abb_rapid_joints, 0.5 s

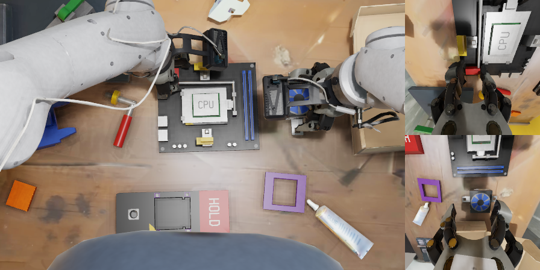R joints 30 -74 -77 -87 -15 -27 -9, 415 -164 90, -3 37 -93, 100 9 1, 84. L joints -9 -91 63 -57 -6 -30 -15, 468 64 31, 2 -22 -98, -100 -9 0, 33. Camera 197 -6 1036, 16 1 -99, 6 -100 0
T_ROB_R: MoveAbsJ [29.8,-74.4,-77.4,-87.0,-15.4,-27.4,-9.0], vmax, fine, tool0;
T_ROB_R: g_MoveTo 83.8;
T_ROB_L: MoveAbsJ [-8.7,-91.5,63.4,-57.2,-5.9,-29.7,-15.1], vmax, fine, tool0;
T_ROB_L: g_MoveTo 33.4;

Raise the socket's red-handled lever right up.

T_ROB_R: MoveAbsJ [37.9,-74.1,-78.0,-108.9,-11.8,-14.3,-1.9], vmax, fine, tool0;
T_ROB_R: g_MoveTo 53.4;
T_ROB_L: MoveAbsJ [-18.7,-91.1,59.9,-65.1,-10.6,-29.9,-19.0], vmax, fine, tool0;
T_ROB_L: g_MoveTo 29.3;
